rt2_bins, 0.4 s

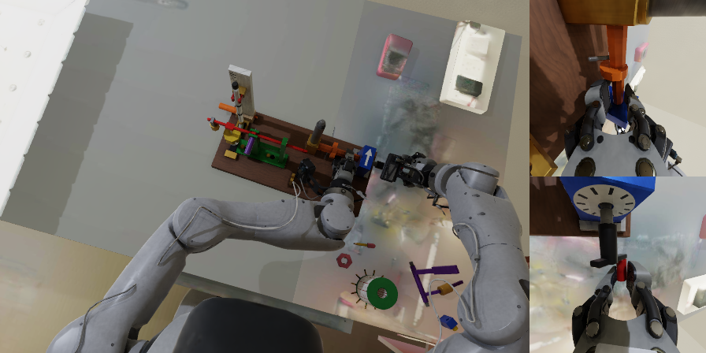R 575 -296 58, 32 44 -84, 94 -6 32, 16. L 558 -149 76, 87 -6 -48, 48 -4 88, 20. Camera 242 4 1031, 21 6 -98, 26 -97 0

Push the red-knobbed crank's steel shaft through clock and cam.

0 128 127 128 128 128 128 255 128 129 128 128 128 128 203
